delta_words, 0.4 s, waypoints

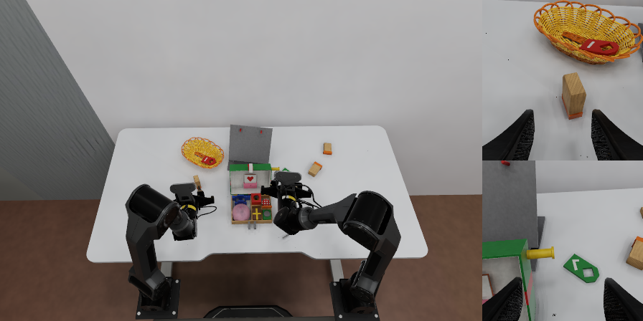R 148 880 489, 6 49 87, 100 2 -8, 53. L -177 948 485, -7 49 87, 100 -1 9, 44. Camera 1027, 0 84 54, 100 0 0

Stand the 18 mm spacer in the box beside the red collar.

R right 41 up 16 near 6 tipaway 1 cw 2 tipleft 1 close 1 L right 15 down 30 away 33 tipnear 1 ccw 16 close 1
